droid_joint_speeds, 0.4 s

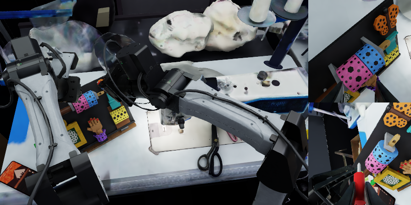R joints 47 103 98 -27 -3 78, 357 188 288, 54 66 -52, -18 -51 -84, 11. L joints 20 94 98 -69 20 28, 377 283 248, 50 -18 -85, -25 -97 7, 33. Camera -95 109 820, 58 -7 -81, -13 -99 0

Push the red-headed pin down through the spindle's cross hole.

[0.02, 0.19, 0.08, -0.14, 0.08, 0.32, 1.00, 0.00, 0.00, 0.00, 0.01, -0.01, 0.02, 0.66]
